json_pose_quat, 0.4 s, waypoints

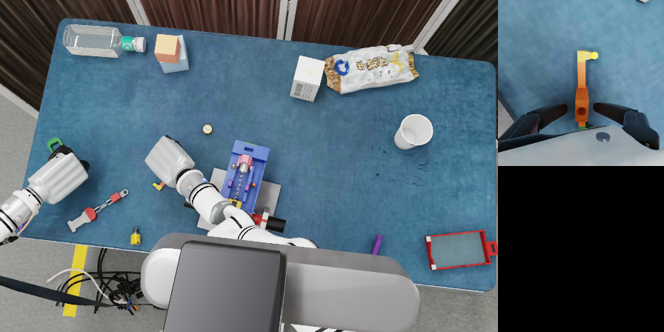R 398 193 29, -1 -1 -100, 50 87 -1, 28, tips -10 74 129, -8 125 135, -15 88 81, -33 87 76, -52 92 73. L 368 432 56, 45 34 -82, 62 -79 1, 19, tips -7 76 136, -5 120 143, 6 89 89, 23 90 84, 42 97 82. Camera 197 -20 1105, 21 3 -98, 13 -99 0
{"right": {"position": [0.398, 0.193, 0.029], "rotation": [0.004, -0.256, -0.967, 0.004], "gripper": 0.028, "thumb": [-0.010, 0.074, 0.129], "index": [-0.008, 0.125, 0.135], "middle": [-0.015, 0.088, 0.081], "ring": [-0.033, 0.087, 0.076], "little": [-0.052, 0.092, 0.073]}, "left": {"position": [0.368, 0.432, 0.056], "rotation": [0.093, -0.902, -0.314, -0.282], "gripper": 0.019, "thumb": [-0.007, 0.076, 0.136], "index": [-0.005, 0.120, 0.143], "middle": [0.006, 0.089, 0.089], "ring": [0.023, 0.090, 0.084], "little": [0.042, 0.097, 0.082]}}

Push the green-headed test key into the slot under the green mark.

{"right": {"position": [0.397, 0.194, 0.065], "rotation": [0.004, -0.256, -0.967, 0.002], "gripper": 0.034, "thumb": [-0.010, 0.075, 0.129], "index": [-0.008, 0.124, 0.135]}, "left": {"gripper": 0.000}}
